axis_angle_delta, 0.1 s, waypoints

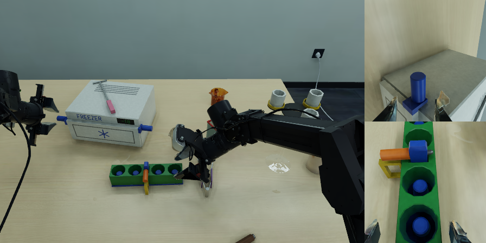R 415 35 59, -2 77 -63, 100 1 -2, 64. L 567 418 111, 70 -12 -71, 70 -12 71, 35. Camera -34 30 605, 76 0 -65, -1 -100 0

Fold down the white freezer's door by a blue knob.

right position: 0.1 0.5 1.4; rotation: 0.94 -0.29 0.20 3.5; gripper: 6.6
left position: -0.1 0.1 0.2; rotation: 0.53 0.38 0.76 0.2; gripper: 3.6
